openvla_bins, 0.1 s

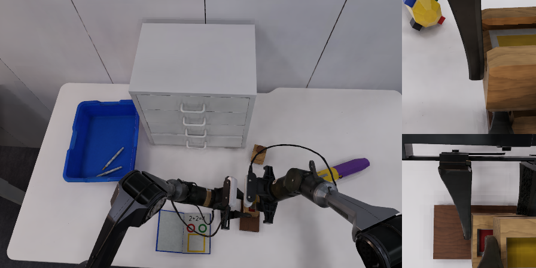R 164 198 920, -36 38 85, 10 -89 44, 46. L 147 233 958, 93 26 28, -11 89 -45, 46. Camera 1014, -4 -46 -89

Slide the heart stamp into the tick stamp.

128 130 127 128 128 127 1 128 128 128 128 128 128 0
